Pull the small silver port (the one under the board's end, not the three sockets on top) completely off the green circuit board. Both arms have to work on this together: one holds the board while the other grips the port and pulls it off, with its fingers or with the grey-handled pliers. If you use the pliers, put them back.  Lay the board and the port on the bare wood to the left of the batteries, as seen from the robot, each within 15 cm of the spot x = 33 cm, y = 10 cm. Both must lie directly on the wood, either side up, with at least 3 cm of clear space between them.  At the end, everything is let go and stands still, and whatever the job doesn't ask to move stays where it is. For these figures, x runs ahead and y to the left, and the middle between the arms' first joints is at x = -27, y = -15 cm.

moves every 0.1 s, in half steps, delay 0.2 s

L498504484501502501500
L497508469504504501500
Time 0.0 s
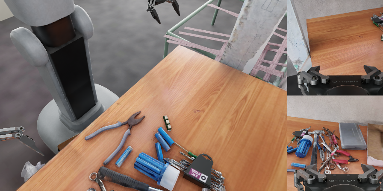C551 R446597274574558466459500409102e310551341 L530598425547560435418501442102e418548520

L493510446504508501487e560506522
L490514432506510503487e578508525
L489516434506510503491
L490514432506510503488
L492516431506510503490e616496523
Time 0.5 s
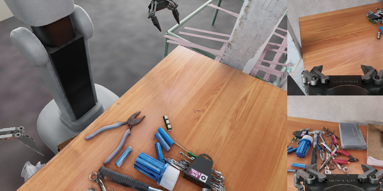C551 R446597274574558466459500409102e310551341 L529601415542564436416502446090e430550523

L490516427506512503493e652464535
L492516456506508503500
L492516456506508503489
L492520442507508504489e634476493
L493520432507510501493e652474480
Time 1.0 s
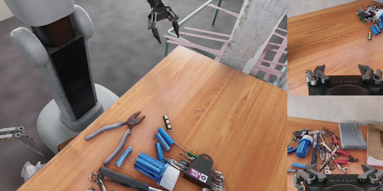C551 R446597274574558466459500409102e310551341 L527605399536567435412502453078e456549527

L495514456506508500500
L495516456506508503489
L495520442507508504489e608494454
L496520435507510501493e621486441
L499514458506508500500
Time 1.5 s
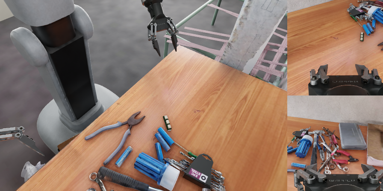C551 R446597274574558466459500409102e310551341 L524609384529572436408501460064e484546521

L499516458507508501488
L496522443509508503488e584492433
L499524435509510503492
L501516459506508500500
L502518458506506500493e546498447
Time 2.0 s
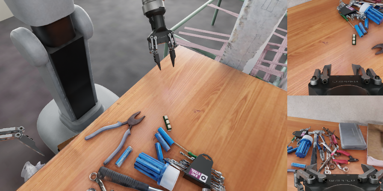C551 R446597274574558466459500409102e310551341 L522613369522576439405501467049e506545506

L495526445506504503493e550504431
L497526434504504501495
L501520456
L501522459503504500492
L498530451504506501493e533500434
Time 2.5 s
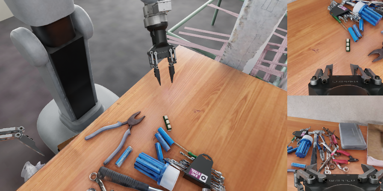C551 R446597274574558466459500409102e310551341 L521618356518578441404501472042e519546490

L496528443504506501495e533498429
L502524458504504501500
L501520465504502501494
L501518473504502501494
L501514476e521482464
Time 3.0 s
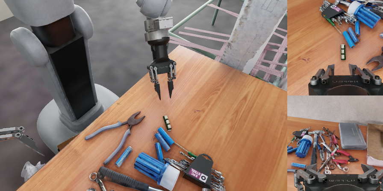C551 R446597274574558466459500409102e310551341 L520624344514580442403500477034e524548477

L501512482503502500500e521476470
L501508484
L501506487
L501508490e517476480
L503506489500502500500e521468476
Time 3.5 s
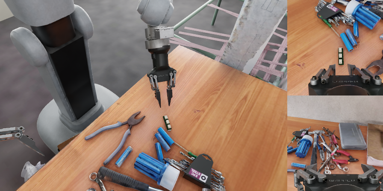C551 R446597274574558466459500409102e310551341 L519627339512582444402500478029e528546469

L504506490
L501506490
L498504493e514476480
L501502496e514474483
L504500499
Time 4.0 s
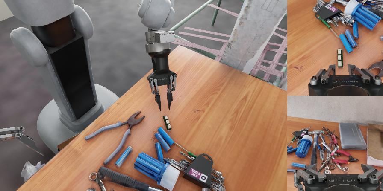C551 R446597274574558466459500409102e310551341 L519628337512582444402499479029e530542465

hold
hold
hold
L501506496
L504512493
L505522489e508488474
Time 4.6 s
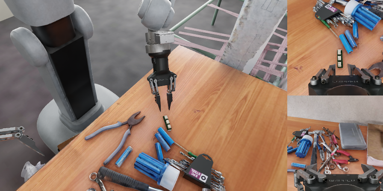C551 R446597274574558466459500409102e310551341 L519629336512582444402500479029e532539463

L505528489e509484470
L507524490
L506512497
L504510496
L503512494e507484479
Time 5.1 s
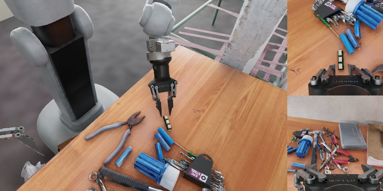C551 R446597274574558466459500409102e310551341 L520633334512582444402500479029e533538458

L501514493e508480474
L503508497
L501506496
L500508494
L501510493e505490480
